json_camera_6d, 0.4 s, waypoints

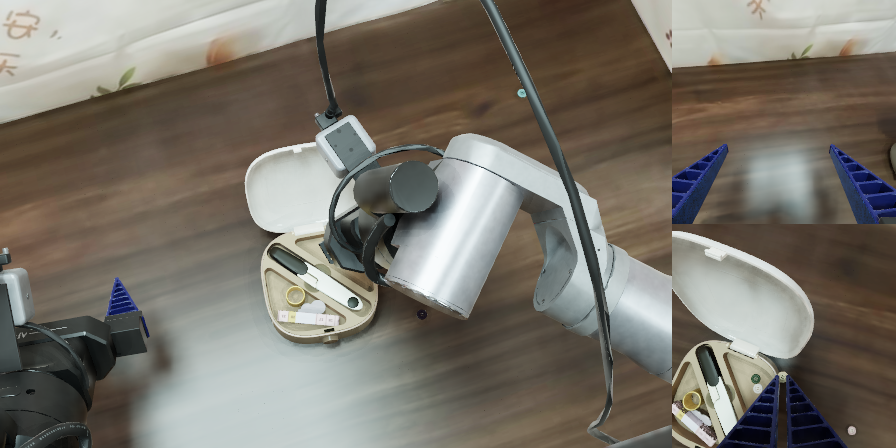R 27 -2 872, -27 -5 96, 82 -53 20, 9. L -260 67 793, -13 -56 82, 99 -17 4, 103. Camera 881, 0 -35 -94
{"right": {"position": [0.027, -0.002, 0.872], "rotation": [-0.499, -0.846, -0.185, 0.824, -0.530, 0.200], "gripper": 0.009}, "left": {"position": [-0.260, 0.067, 0.793], "rotation": [-0.112, -0.811, -0.574, 0.985, -0.165, 0.042], "gripper": 0.103}}

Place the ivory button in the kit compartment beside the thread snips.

{"right": {"position": [0.010, 0.016, 0.874], "rotation": [-0.543, -0.817, -0.194, 0.790, -0.575, 0.213], "gripper": 0.021}, "left": {"position": [-0.260, 0.067, 0.793], "rotation": [-0.112, -0.811, -0.574, 0.985, -0.165, 0.042], "gripper": 0.103}}
